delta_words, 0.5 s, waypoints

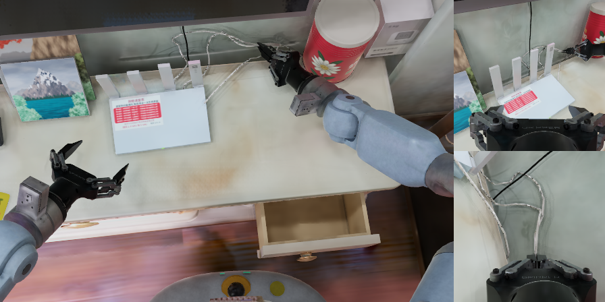R 79 1165 577, -59 32 74, 27 -79 55, 3. L -237 1000 267, 36 62 70, 89 0 -45, 103. Camera 1558, 0 97 26, 100 0 0

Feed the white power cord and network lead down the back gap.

R left 1 down 3 near 1 tipright 1 close 3 L right 0 tipaway 0 open 1
